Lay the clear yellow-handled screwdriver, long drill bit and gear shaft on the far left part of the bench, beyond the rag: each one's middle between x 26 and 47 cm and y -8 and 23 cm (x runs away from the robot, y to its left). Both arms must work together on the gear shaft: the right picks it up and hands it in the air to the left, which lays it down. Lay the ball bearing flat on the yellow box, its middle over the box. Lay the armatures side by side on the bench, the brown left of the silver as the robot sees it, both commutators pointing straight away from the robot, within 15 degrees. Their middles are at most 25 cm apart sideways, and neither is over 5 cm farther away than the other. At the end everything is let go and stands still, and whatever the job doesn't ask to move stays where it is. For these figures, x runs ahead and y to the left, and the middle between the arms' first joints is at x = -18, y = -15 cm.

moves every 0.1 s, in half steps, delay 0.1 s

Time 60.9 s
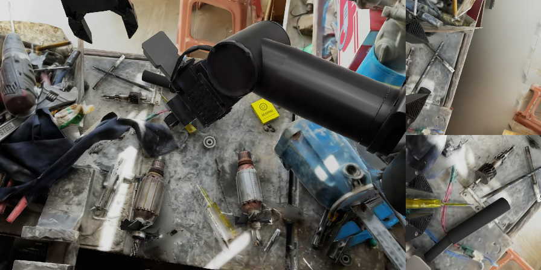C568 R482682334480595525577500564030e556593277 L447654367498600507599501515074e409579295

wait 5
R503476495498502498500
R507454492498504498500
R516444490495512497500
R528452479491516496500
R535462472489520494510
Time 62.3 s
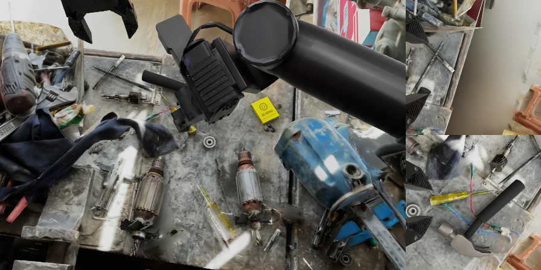C568 R492668324492599515589501545039e563588276 L447654367498600507599501515074e409579295

R516492488495508497500
R512494489496506499510
R514494489495508497510
R514494489495508497508
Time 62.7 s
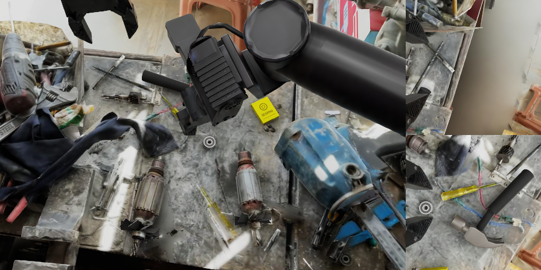C568 R495666322495599512592500539045e565587275 L447654367498600507599501515074e409579295

R510494490495506497500e510502498
R512494491497506497500
R508494490496506499500
R510494490496506499500
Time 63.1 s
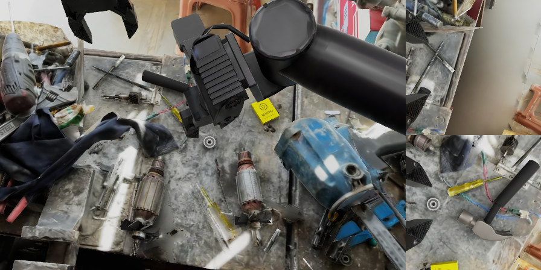C568 R497665320497600509594500535048e566587275 L447654367498600507599501515074e409579295

R507496494
hold
hold
hold
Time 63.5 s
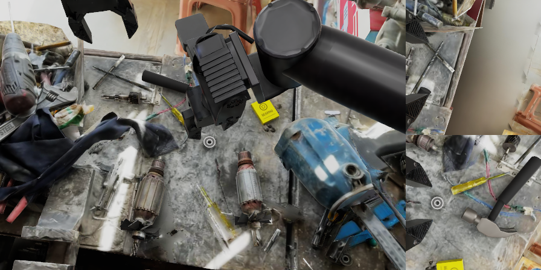C568 R498665319498600508594499534048e567587275 L447654367498600507599501515074e409579295

hold
R500528498
R500552498
R498546492
R497538495
R496536499
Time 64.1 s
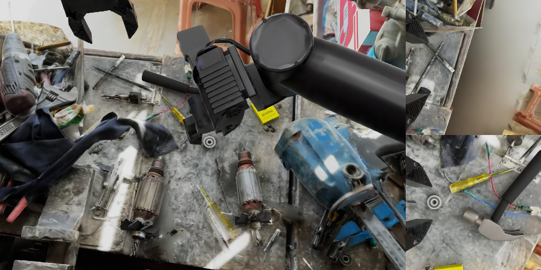C568 R499672319498600509594499534048e567591275 L447654367498600507599501515074e409579295

R497538497
R497530497
R498520498
R498516498
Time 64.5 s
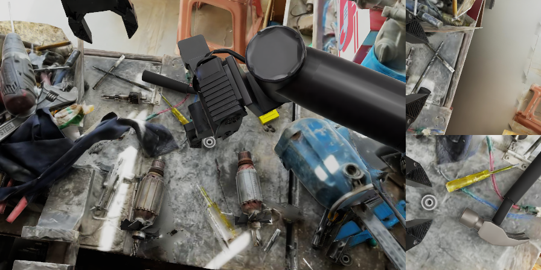C568 R499678319498600508594499534048e566593274 L447654367498600507599501515074e409579295

R498516498
R498518498
R498518498
R498518498
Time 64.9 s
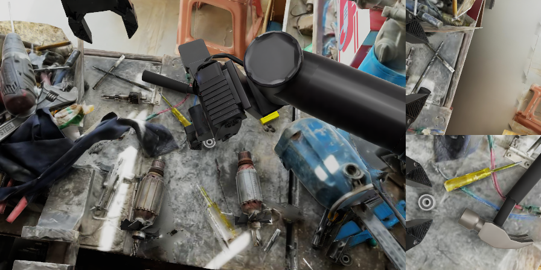C568 R499681319498600508594499534048e566595274 L447654367498600507599501515074e409579295

R498514498
R497508497500502502460
R498502498500502502460e502510498
R498502498500500500460
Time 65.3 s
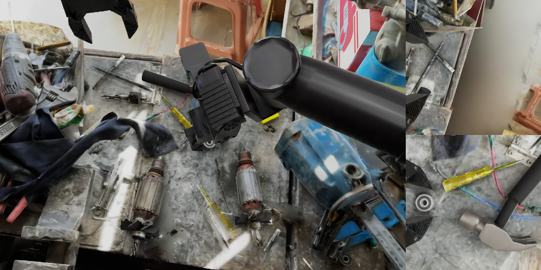C568 R499683319498600509594499533026e566596274 L447654367498600507599501515074e409579295

R498500500500500500475
R498500500500500500475
R500500500500500500475
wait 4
R507476505
R514452509
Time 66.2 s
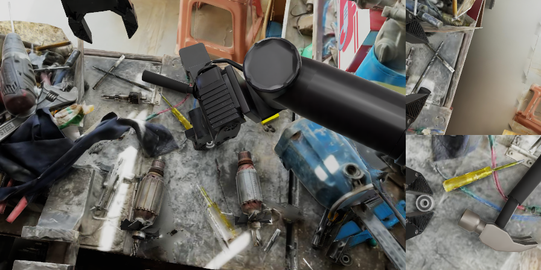C568 R499682318498600508594499533026e566595274 L447654367498600507599501515074e409579295

R532448524
R546460531
R555476537
R556482539
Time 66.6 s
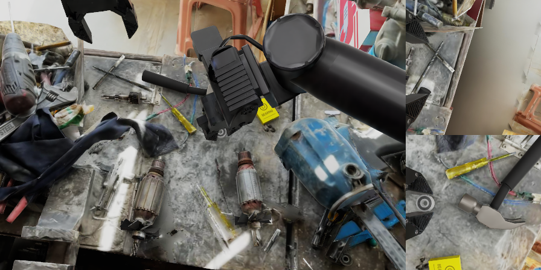C568 R507674323498600508594500534026e569591274 L447654367498600507599501515074e409579295

R558488539
R560490538
R559492536
R557494537
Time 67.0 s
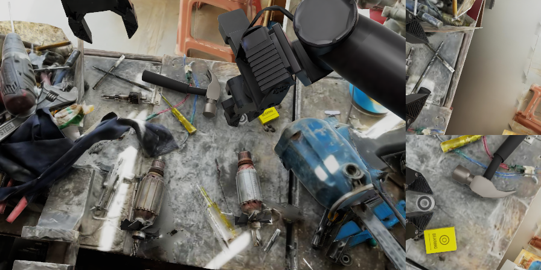C568 R518673330498600508594499534026e570589274 L447654367498600507599501515074e409579295

R534494523
R527500521
R529506520
R533508521
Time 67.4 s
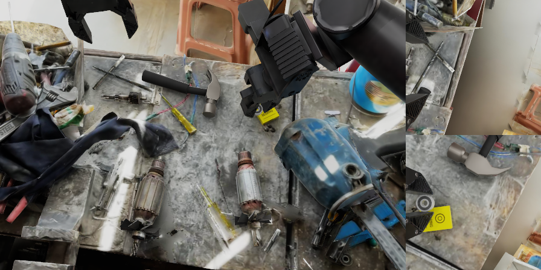C568 R526673335498600509594499533026e570588274 L447654367498600507599501515074e409579295

R517504511
R505510505
R503518503
R502520502
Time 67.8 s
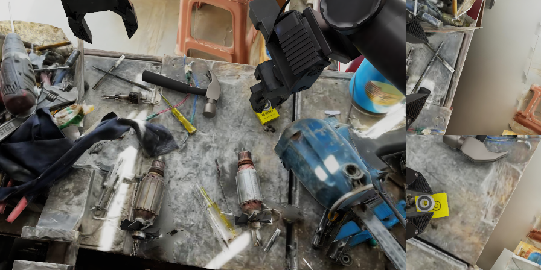C568 R529675337498600509594499533026e570588274 L447654367498600507599501515074e409579295

R502516502e495492503
R500514502e495488503
R507510505
R505512503
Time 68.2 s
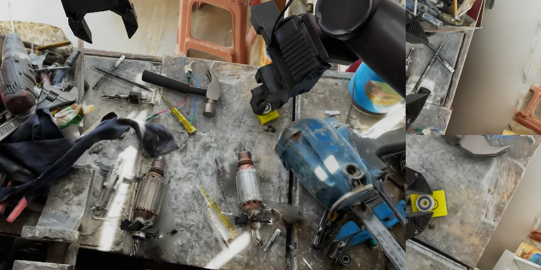C568 R530679337498600508594499533026e569588274 L447654367498600507599501515074e409579295

R502510502
R500506500
hold
hold
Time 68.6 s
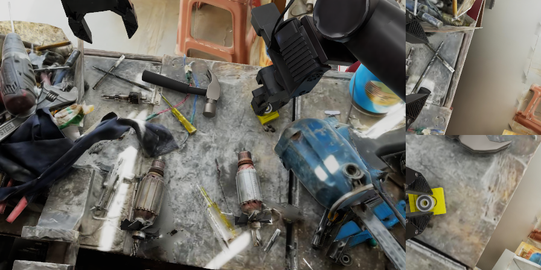C568 R530680338498600509594499533026e569588274 L447654367498600507599501515074e409579295

hold
R498500500500500500516
R498500500500500500516
R500500500500500500514
R500500500500500500506
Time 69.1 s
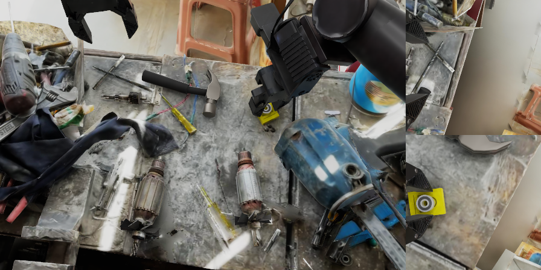C568 R530680338498600508594499533039e569588274 L447654367498600507599501515074e409579295

hold
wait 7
R500472500
R500444500
R503428505
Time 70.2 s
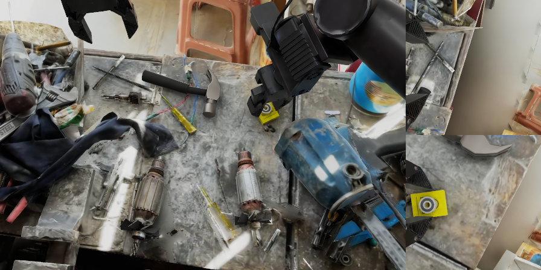C568 R530675337498600508594500533040e569586274 L447654367498600507599501515074e409579295

R503428505
R502428502
R504428499
R501436485502504500500
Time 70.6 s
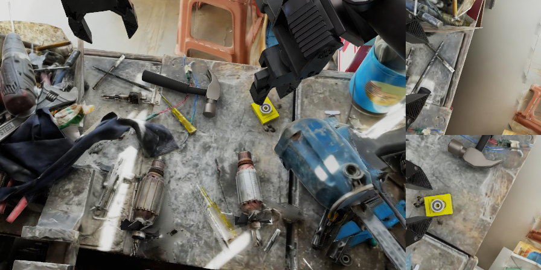C568 R529661337497600508595500533040e571578273 L447654367498600507599501515074e409579295

R498440472502506500500e533450483
R496460456500508498509e546456476
R496472446501508496509
R492494434500508498507
